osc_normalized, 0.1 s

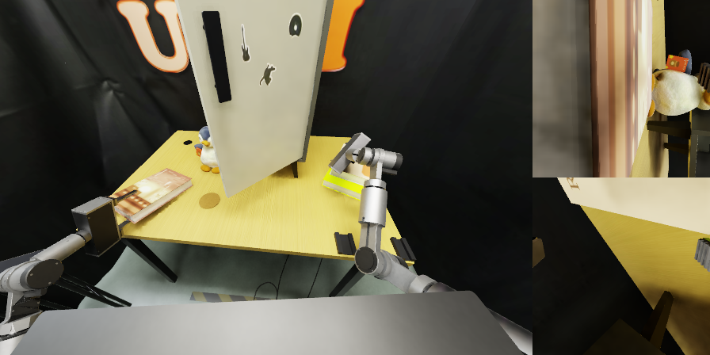R 796 -361 120, 82 -21 -53, -31 61 -73, 91. L 574 482 71, 93 -14 -35, 32 -18 93, 92. Base. Head -2 42. Camera 142 -3 578, 74 -2 -67, -4 -100 -1

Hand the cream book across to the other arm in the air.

[-0.018, -0.030, 0.000, -0.001, 0.004, 0.046, -0.99, 0.003, -0.004, -0.007, 0.008, 0.023, -0.002, -1.00, 0.000, 0.000, 0.000, 0.000, 0.000]
